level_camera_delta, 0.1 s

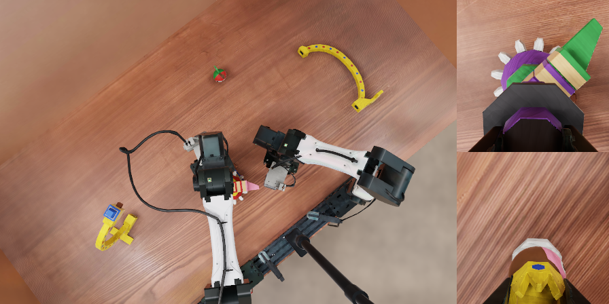R 152 1218 66, -8 97 -24, -94 0 34, 29. L -51 1073 71, -11 97 23, 90 0 44, 30. Camera 1273, 0 100 9, 100 0 0

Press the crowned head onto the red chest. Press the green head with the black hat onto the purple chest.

R500500500500500500471 L501502499499500500512
